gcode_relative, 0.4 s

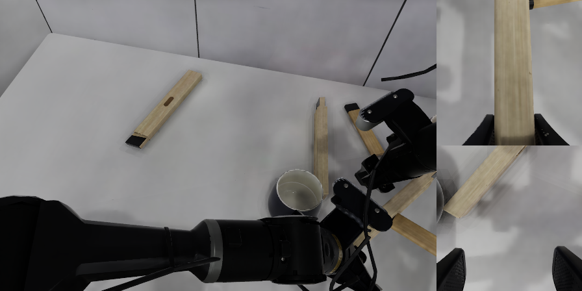R 374 -207 123, 26 21 -94, 73 -68 5, 57. L 236 -173 87, 35 -45 -82, -62 -77 15, 22. Camera 30 -29 625, 54 14 -83, 25 -97 0

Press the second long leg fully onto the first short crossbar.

T1 G91 G1 X42.8 Y-1.7 Z-10.6 A0.6 B-0.3 C-4.9 S56.3
T2 G91 G1 X23.5 Y-20.7 Z-3.4 A6.7 B-3.9 C-5.1 S0.0
